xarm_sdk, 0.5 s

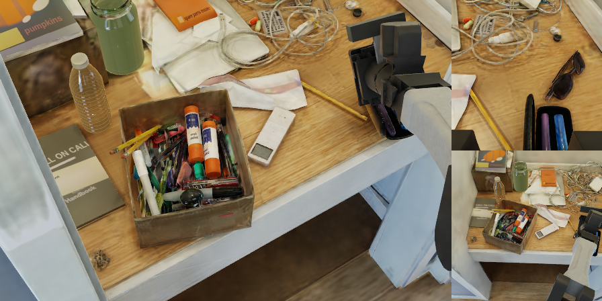R 590 -237 82, 73 -27 -63, -23 -96 14, 28. Camera 72 322 940, 50 -25 -83, -45 -89 0
arm.set_servo_cartesian([590.4, -237.3, 81.5, 167.4, -49.9, -3.9])
arm.set_gripper_position(322)

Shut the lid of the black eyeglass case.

arm.set_servo_cartesian([594.5, -242.3, 80.6, 166.2, -51.4, -3.6])
arm.set_gripper_position(320)
